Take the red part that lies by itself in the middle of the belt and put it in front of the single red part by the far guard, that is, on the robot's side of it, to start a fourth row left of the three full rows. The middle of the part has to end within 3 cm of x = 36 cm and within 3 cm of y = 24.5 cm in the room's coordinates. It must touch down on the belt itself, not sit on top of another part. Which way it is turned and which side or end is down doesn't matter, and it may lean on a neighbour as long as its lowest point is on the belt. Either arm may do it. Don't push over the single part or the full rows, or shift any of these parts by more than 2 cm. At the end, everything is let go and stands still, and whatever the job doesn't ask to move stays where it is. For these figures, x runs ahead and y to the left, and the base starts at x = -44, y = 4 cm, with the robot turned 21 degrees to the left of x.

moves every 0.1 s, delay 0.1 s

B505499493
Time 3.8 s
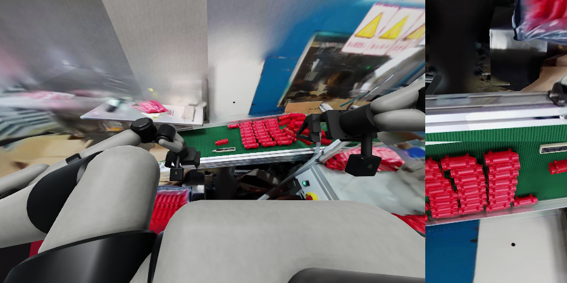C546 R573562315497583555400498497088e617558232 L470616321505600499400505499089e408560262

B510497491
B514496488
B517495486
B518494486
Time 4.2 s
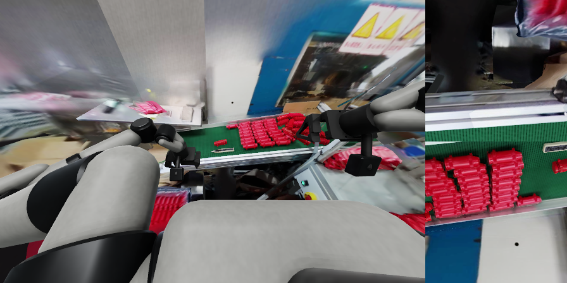C546 R574562316497583555400498498088e617558232 L471616322505600499400505500089e409560263

B519494486
B519494486
B519494486
B519494486
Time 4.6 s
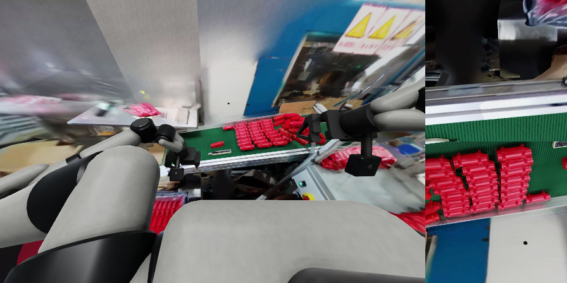C545 R575558318497583555400498498088e619554234 L472612324505600499400505499089e410556264

B519494486
B518494486
B518494486
B518494486
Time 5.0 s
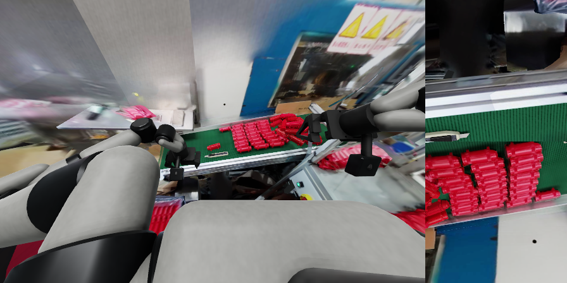C545 R574560316497583555400498497088e618557233 L471615322505600499400505499089e409558262

B519494486
B519494486
B519494486
B519494486
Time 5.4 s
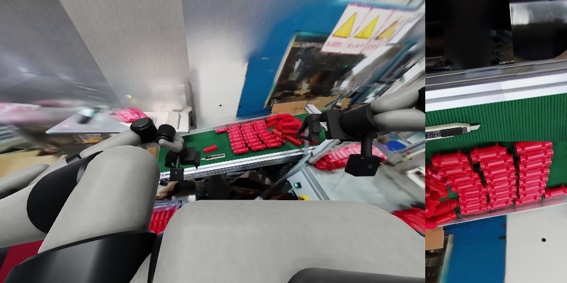C545 R573562315497583555400498497088e617558232 L470616321505600499400505498089e409560261

B519494486
B519494486
B519494486
B518494486
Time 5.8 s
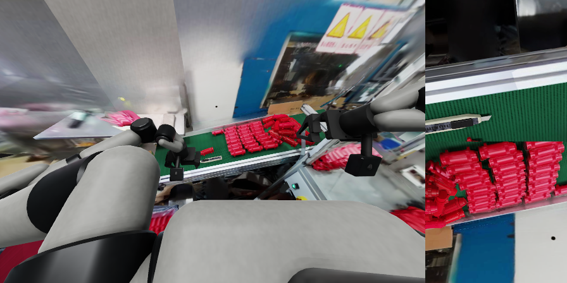C545 R576560316497583555400498498088e619556233 L473614322505600499400505499089e411558263

B518494486
B518494486
B519494486
B519494486
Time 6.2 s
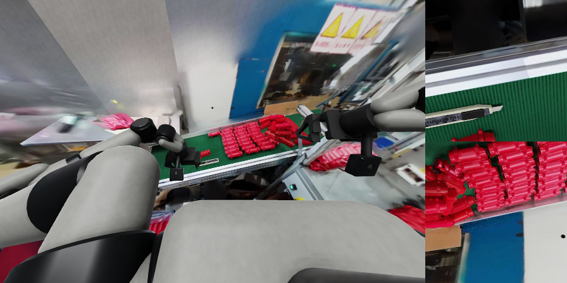C545 R577560316497583555400498497088e621556233 L474614322505600499400505499089e412558262

B519494487
B519494486
B519494486
B519494486
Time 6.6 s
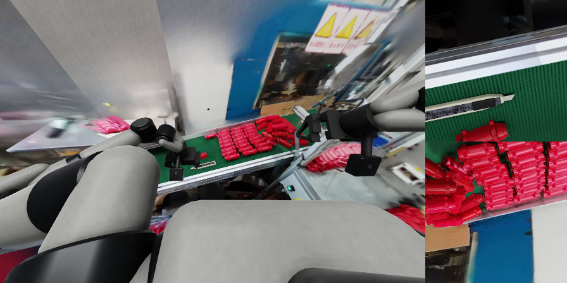C545 R575560316497583555400498498088e619556233 L472614323505600499400505499089e410558263

B519494486
B519494486
B519495486
B518495486
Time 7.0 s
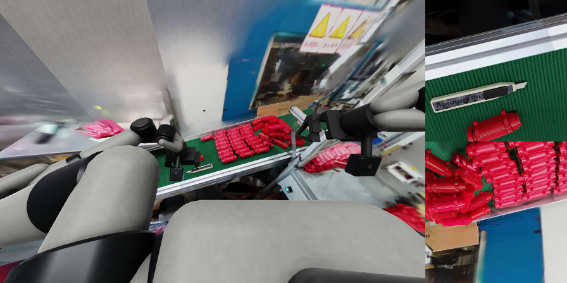C545 R574560316497583555400498498088e618556232 L471615323505600499400505499089e409558263

B518495486
B518494486
B519494486
B514495491
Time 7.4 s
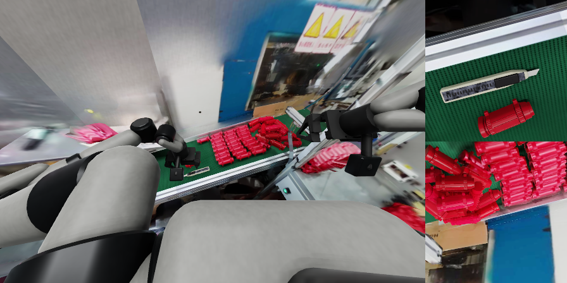C545 R574554316497583555400498497088e618550233 L471608322505600499400505499089e409552261

B510497495
B505499498
hold
hold
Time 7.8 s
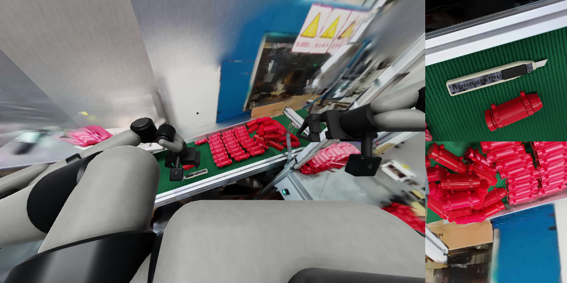C545 R575559319497583555400498497088e619555236 L472613324505600499400505498089e410557264

hold
L499502505500493499500
L497503511499486499500
L495507517499476498495e497490500
L494510521498470497495e497488500
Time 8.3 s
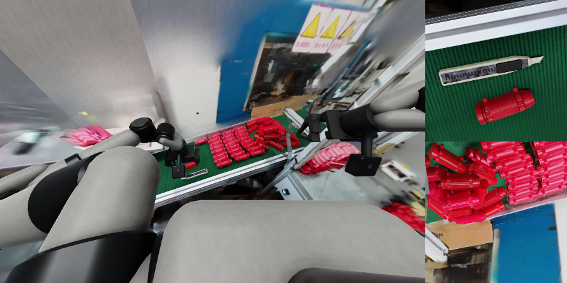C545 R575559319497583555400498497088e619555236 L471614328507600500402507479087e410557264

L490513524498466498493
L491513527499463498495
L493517525499462496493
L495520524499463496495e505514502
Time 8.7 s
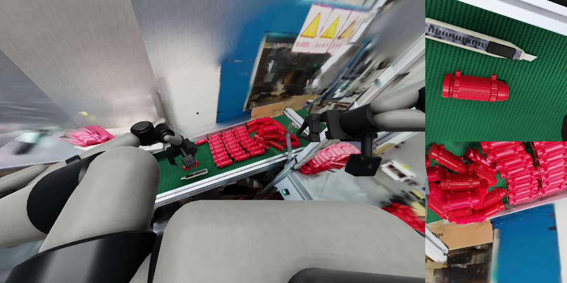C545 R575559319496583555400498497088e619555236 L468619338510600501426508433077e411558264

L494521524499462496493e507514505
L495519523499463497495
L495520525500462497493
L498525519499463496500
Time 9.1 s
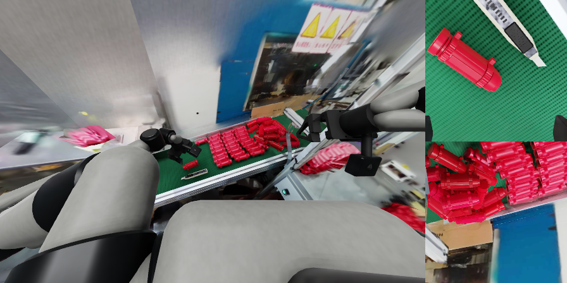C545 R575559319496583555400498497088e619555236 L464627349511599507473510404067e415566265

L500527516499463495493e519526509
L500528514498463496500e521524512
L501523513500469497495
L503516513501474497500
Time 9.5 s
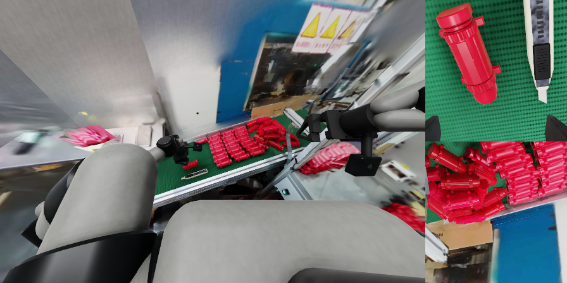C545 R575559319496583555400498497088e619555236 L463638353512599510524507403059e422577268

L503514507500481498500
L503513503500487499500
L502506502501493500500
L500503501
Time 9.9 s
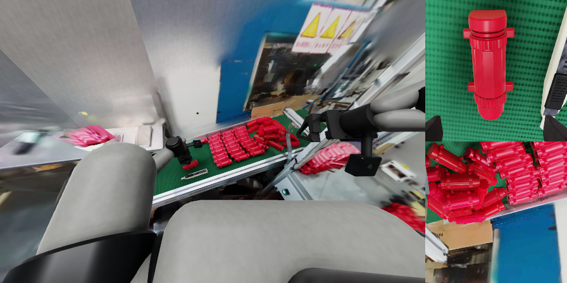C545 R575559319496583555400498497088e619555236 L464641355512598513543507410058e427582270

L500503500
L500502500
hold
hold
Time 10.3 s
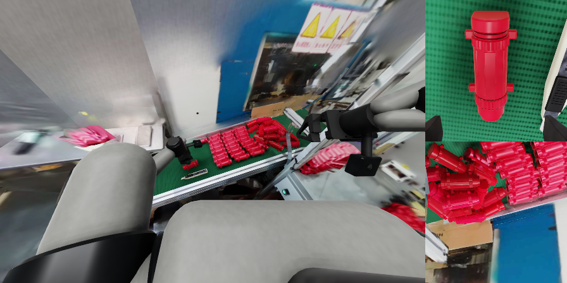C545 R575559319496583555400498497088e619555236 L464642355512599513543506410058e428583270

hold
hold
L501506501
L501510502
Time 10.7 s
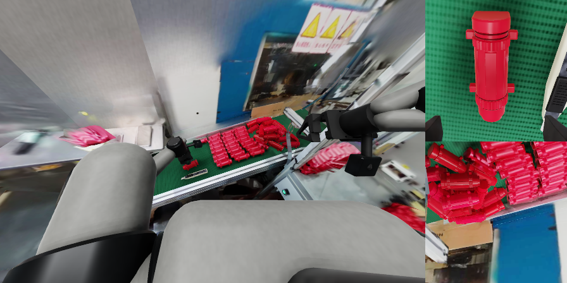C545 R575559319496583555400498497088e619555236 L464642356511598513543507410058e428583270

L503518503500501500495
L504522504500502499495
L505525502499501499493
L504523501
